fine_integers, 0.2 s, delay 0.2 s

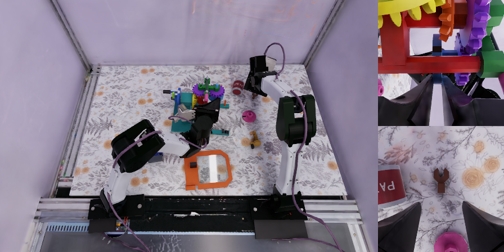R 530 -282 82, 60 -29 -75, -44 -90 -1, 57. L 390 -80 180, 99 -15 -3, 3 0 100, 10. Camera -194 15 965, 51 2 -86, 1 -100 -1
52992,-28195,8160,27273,-6280,10431,5665,39014,-8019,17981,13009,11223,10819,998

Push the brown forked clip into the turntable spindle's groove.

53503,-28446,6048,27067,-6306,10526,4182,39019,-8025,17976,13027,11224,10823,0
